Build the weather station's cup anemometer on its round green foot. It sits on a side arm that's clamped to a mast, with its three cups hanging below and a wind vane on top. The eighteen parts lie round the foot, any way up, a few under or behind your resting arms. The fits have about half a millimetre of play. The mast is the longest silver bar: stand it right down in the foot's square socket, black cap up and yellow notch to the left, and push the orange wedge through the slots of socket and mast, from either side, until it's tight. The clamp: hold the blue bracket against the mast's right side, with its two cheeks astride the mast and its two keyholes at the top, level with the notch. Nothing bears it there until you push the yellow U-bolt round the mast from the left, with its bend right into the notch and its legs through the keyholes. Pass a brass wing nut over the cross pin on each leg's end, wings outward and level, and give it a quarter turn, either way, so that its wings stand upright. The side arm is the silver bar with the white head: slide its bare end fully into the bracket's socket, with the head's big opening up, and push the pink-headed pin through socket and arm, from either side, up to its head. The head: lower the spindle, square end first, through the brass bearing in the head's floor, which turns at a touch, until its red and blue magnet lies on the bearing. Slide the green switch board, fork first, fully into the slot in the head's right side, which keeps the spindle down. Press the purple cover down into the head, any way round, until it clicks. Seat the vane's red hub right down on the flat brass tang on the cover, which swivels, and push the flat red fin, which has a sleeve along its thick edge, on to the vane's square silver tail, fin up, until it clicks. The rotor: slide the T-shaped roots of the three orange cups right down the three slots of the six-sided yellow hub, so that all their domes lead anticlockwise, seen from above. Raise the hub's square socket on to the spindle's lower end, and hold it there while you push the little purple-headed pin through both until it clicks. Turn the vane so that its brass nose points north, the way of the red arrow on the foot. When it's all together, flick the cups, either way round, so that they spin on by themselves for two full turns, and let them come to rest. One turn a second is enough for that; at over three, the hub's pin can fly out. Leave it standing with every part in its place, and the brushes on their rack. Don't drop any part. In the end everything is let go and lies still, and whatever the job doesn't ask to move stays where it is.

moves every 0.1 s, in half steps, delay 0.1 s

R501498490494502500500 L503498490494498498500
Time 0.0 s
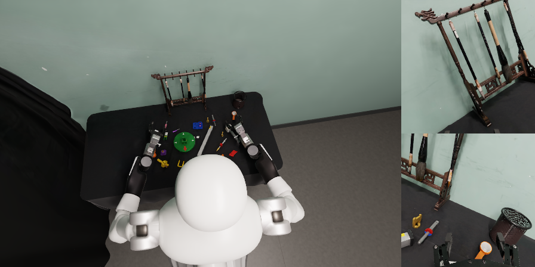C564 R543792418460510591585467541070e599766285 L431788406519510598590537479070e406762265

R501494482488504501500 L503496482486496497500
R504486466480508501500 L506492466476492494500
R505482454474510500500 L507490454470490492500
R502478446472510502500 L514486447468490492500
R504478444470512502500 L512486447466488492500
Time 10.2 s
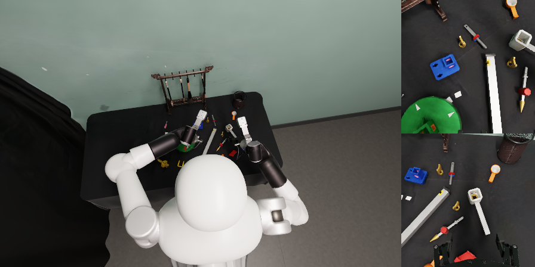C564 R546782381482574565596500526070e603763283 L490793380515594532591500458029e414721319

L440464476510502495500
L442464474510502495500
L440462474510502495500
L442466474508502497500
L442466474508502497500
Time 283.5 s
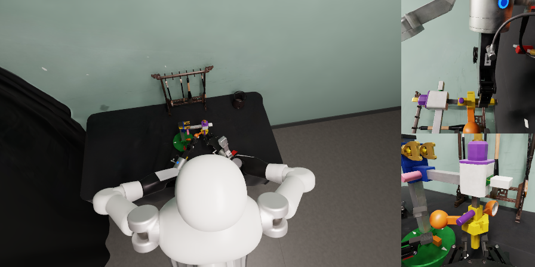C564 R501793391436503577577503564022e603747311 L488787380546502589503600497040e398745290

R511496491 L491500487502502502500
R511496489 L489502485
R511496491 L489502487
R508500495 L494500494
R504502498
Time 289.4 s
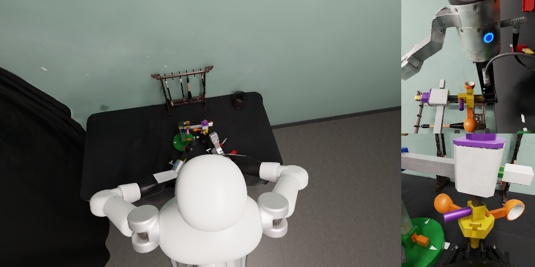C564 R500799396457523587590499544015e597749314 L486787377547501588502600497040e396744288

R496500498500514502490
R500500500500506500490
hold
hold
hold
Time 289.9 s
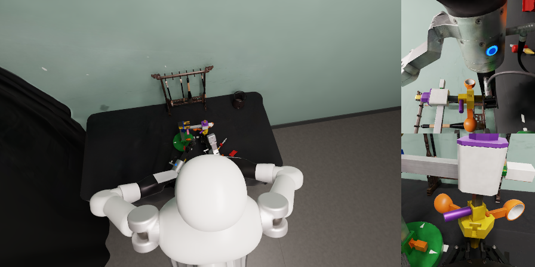C564 R499799396465523591593500536015e593752314 L486787377547501588502600497040e396744288

hold
hold
hold
R500500500500500500514
R500500500500500500508
R500500500500500500506
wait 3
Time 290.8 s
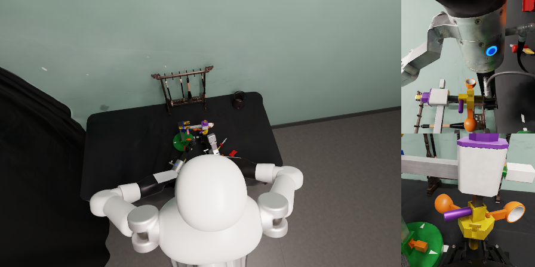C564 R499799396465523591593500536022e593752314 L486787377547501588502600497040e396744288

R505496486
R510492471
R525494454498496494500
R538496446499492490500
R553500459500478476500
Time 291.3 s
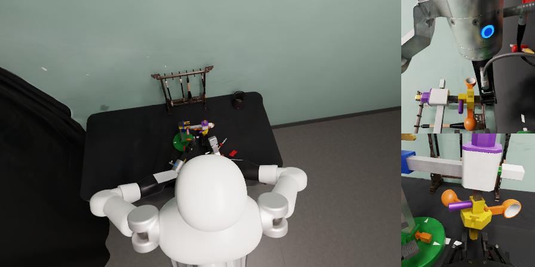C564 R502797389463523590592498538022e598750312 L486787377547501588502600497040e396744288

R560508474499466462500
R567502487501464456500
R559500486501464456500
R553500486499464458500 L494508500491500489490
R549500487501464458500 L488516499483500479490
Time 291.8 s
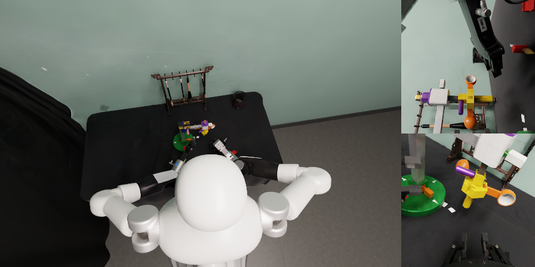C564 R514799382448540575570470565022e615734308 L486787377547502588503600496039e396744287

R545500487501464458500 L488524501476498468493
R541500485501466458500 L492530501469498460500
R537498484501464458500 L504524502469498454500
R531500484501464458500 L510520503469496452500
R527498486501464460500e508476497 L520516501471496450500
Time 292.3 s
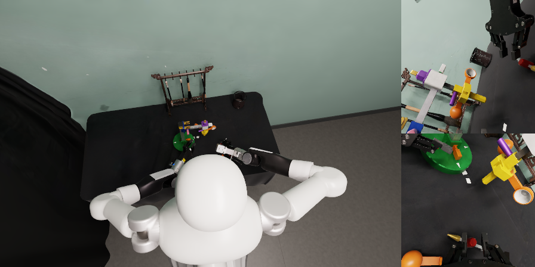C564 R524801376445563555528451583022e622721305 L485793378548507588536589473031e396746284

R523498484501464460500e502482502 L526512504473496450500
R519498485501464460500 L528508506475494448500
R513498483501462458500 L530504508475492448500
R507500480501462458500 L530504508477490448500e532528506
R503500480501462460500 L531502510480488446500e536528506
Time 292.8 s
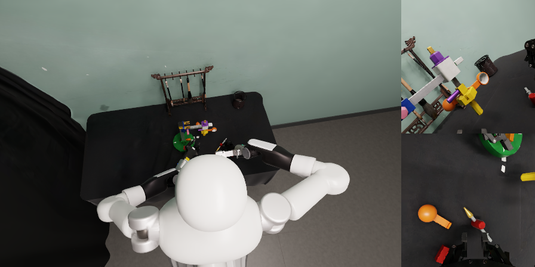C564 R530802371458583537479451584022e621716309 L490795380545506589573555459031e402753283

R499500478501462460500 L531504512481486449500
R495500480501462458500 L529504514484484447500
R490500477499460458500 L525508514487484453500
R489500479499460460500 L525512512489482459500
R487502481501460458500 L520510507492488471500
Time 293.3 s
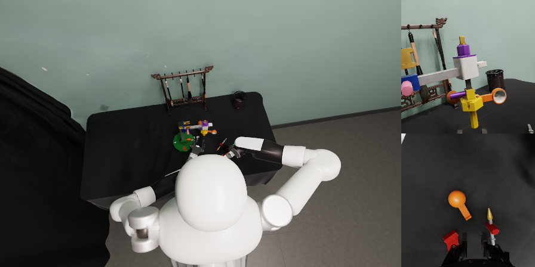C564 R531803364481595525435469570022e611710321 L496795384535501594593511466031e412761283

R485504479501460458500 L518506501493494481500
R477502478499462460500e416478556 L506504502497496492500
R475502480499466462500 L506500500
R475502486500474474500
R481502491501484484500
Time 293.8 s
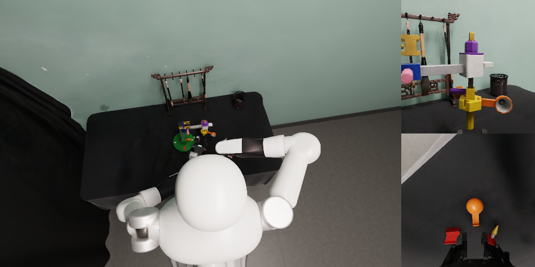C564 R527804359508597522411497545022e593704333 L498796384530501595595500470031e417764283

R492502497501494492500e469478512
Re484480505
R502498506
hold
hold
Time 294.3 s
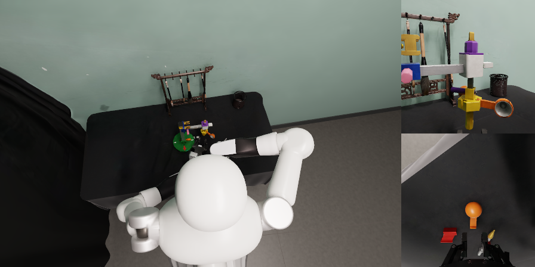C564 R526804358512597523408502540022e586701336 L498796384530501595595499470031e418764283

hold
hold
hold
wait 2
R504520504502500502500
R505538510
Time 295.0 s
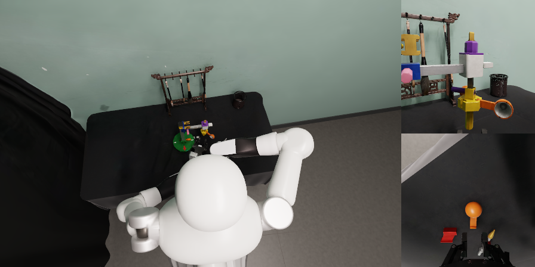C564 R525805358511597523408501540022e586702336 L498796384530501595595499470031e418764283

R508538505
R506530504
R502526502e490502503
R504524502e492500503
R504518504500500500500
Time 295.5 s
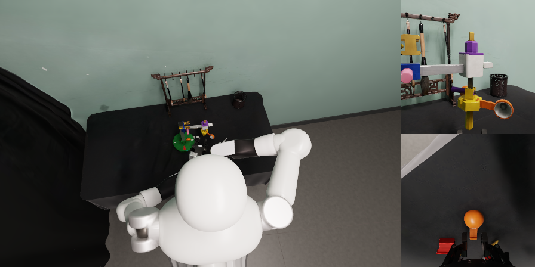C564 R526813360511597524409500541022e585705337 L498796384530501595595499470031e418764283

R502516504
R502516500
R502516500
R502516502
R502514502
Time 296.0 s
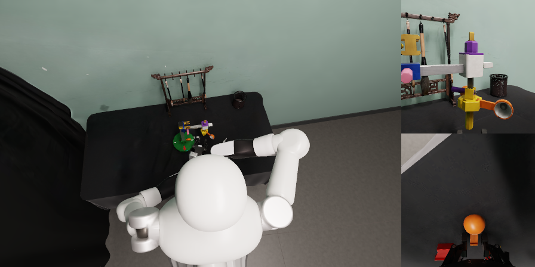C564 R527816361511597524409500541022e584706337 L498796384530501595595499470031e418764283

R500508500500500500477
R500502498500500500477
R500500498500500500488
R500500498500498500489
R500500498500498500489
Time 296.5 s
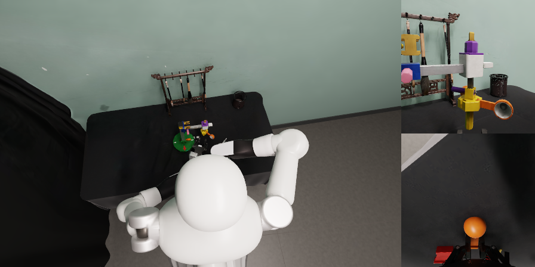C564 R527818362511597524409500541012e584707337 L498796384530501595595499470031e417764283

hold
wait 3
L503484486502512506509
L506470474505522512509
L503450460508534523506
L506438448510546527500
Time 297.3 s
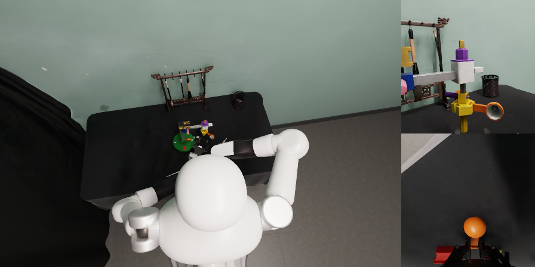C564 R527818361511597524409500540012e584707337 L500792380541501591591505459038e411760283

L502430444512548529500
L500430446512548531500
L504428444512548529500
L502428446514548529500
R498478498 L501436450512544527500
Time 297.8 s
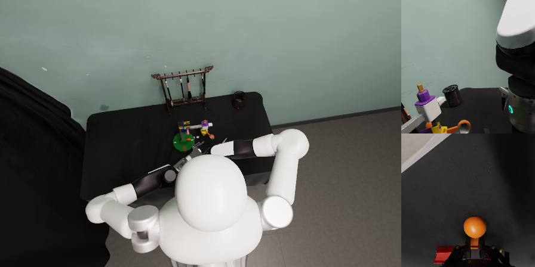C564 R527818361511597524409500540012e584706337 L504776365576508565560530426039e392742282

R498454496 L499440458510538525500
R492428497499506508490 L500456472507526519500
R490414497501512514490 L497468486507516511500
R485410507502526526490 L498488494504508504500
R483414511502538536490 L498496500
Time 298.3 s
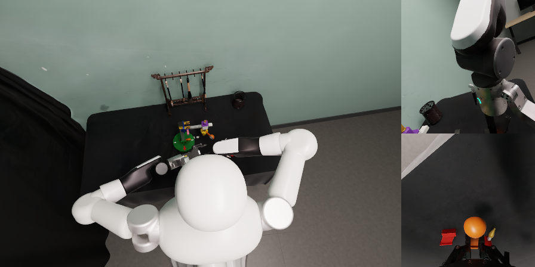C564 R526803360505597523412494546012e591701334 L505765356588517544533543416039e385730282

R485416517501542540490
R485416515501540540490
R485414515503542538490
R485414513501542538490
R485424511502536536490
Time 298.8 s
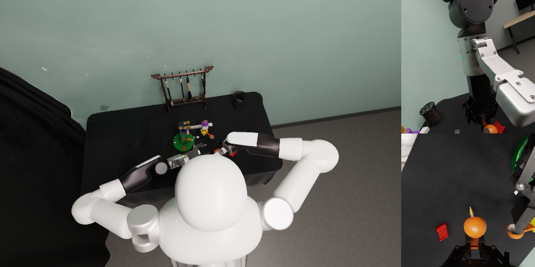C564 R522782363481595526441467574012e607700324 L505765356588517543533543416039e385730282

R489432511502532532490
R492454505501522522490
R496472506501514514490
R498488500500506506490
hold
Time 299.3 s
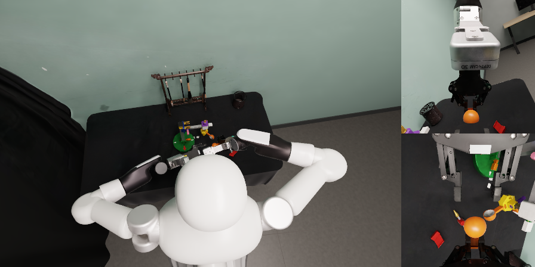C564 R519770365467589533466457583012e615703317 L505765356588517543533543416039e385730283

hold
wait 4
L519504509
L535506518
L535502514502500498500
L529502512
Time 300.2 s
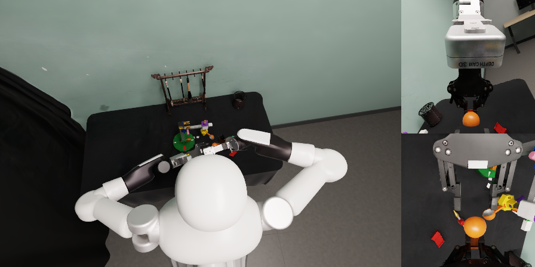C564 R519769365467589533466457584012e615703317 L508765358588517544533543416039e387732285

L525506512
L523504510
L520502507
L518502507
L516502507
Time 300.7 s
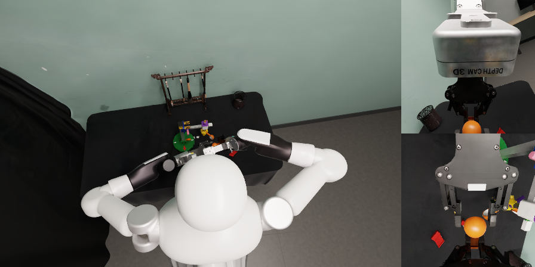C564 R519769365467589533466457584012e615703317 L513766360588517544533544416039e391735289

L516502507
L516502507
L514502505
L508500503500498498461
L504500502500498498461
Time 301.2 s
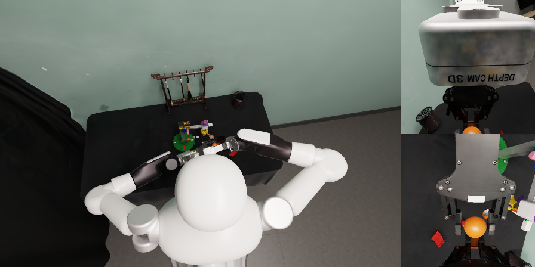C564 R519769365467589533466457584012e615703317 L516767362588517544533544416035e393736291

L502500500500500500469
L502500500500500500469
L502500500500500500469
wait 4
R498500500500500502514
R498500500500500502510
R500500500500500500508
hold
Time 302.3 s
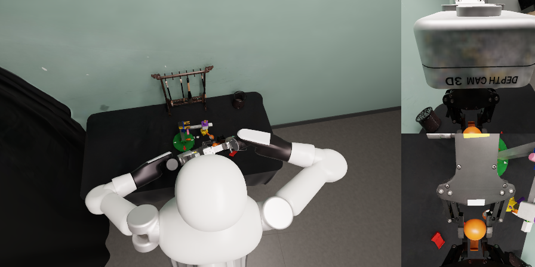C564 R519769364467589532466457584021e615703317 L517767362588516544534544417031e393737292

hold
hold
R506486496
R513470491
R515456487
R517452485
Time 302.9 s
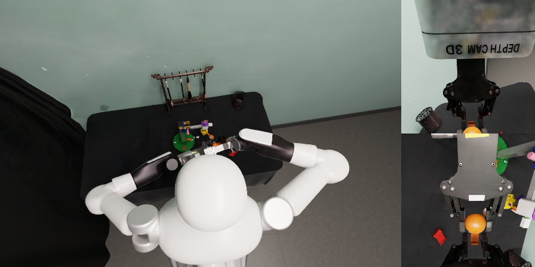C564 R520766363467589532466457584021e616702316 L517767362588516544534544416031e393737292

R511468493
R504486500
hold
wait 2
L489506507512500505490
L481510515522498507490
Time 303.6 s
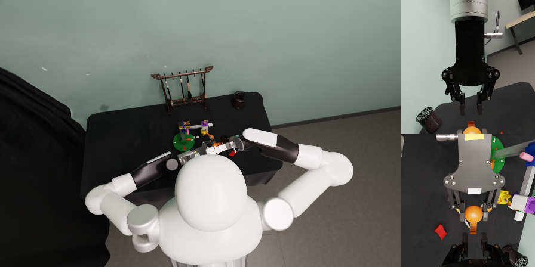C564 R522761361467589533467457584021e618700313 L517767362588516544533545417031e393737291

L468522528535496514490
L460528533547496519490
R479510489503496510508 L455532537551496519490
R459520479505490520508 L455532537551496519490
R446538470504488534506 L455534537551496519490
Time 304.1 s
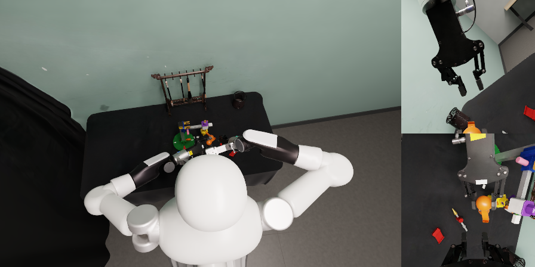C564 R519761361462586534467453582026e619702312 L507771370585509552527578443031e393737291

R438546474505488548500 L458532535551496519490
R447554478500494552500 L460532535551496519490
R459558483496500552500 L460530535551496519490
R468556496492508552500 L464528532545496517490
R474556500490514551500 L466526532541496517490
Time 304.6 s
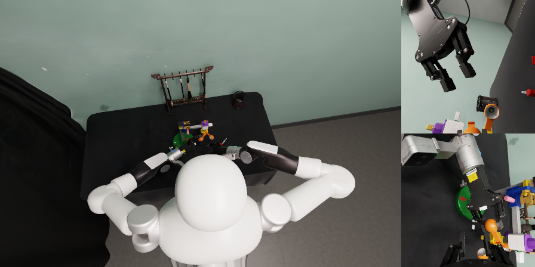C564 R504769357426558535487438577029e624713304 L496778379583497556512599488031e395739292

R480554507489520549500 L478520523529496512490e517504519
R480554507487522547500 L487514515518498507490
R483550513485526545500 L500504506508500503490
R485550515483530543500e471572508 L502500504
R489548519483532541500e468576506
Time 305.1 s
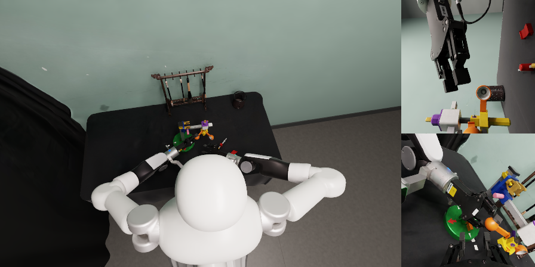C564 R498778362416524548531448579029e621726305 L491781383582492557505600507031e398740295

R491544521481536539500
R494542526480538535500
R494538526480538533500
R498536532478542529500
R498536532478544527500
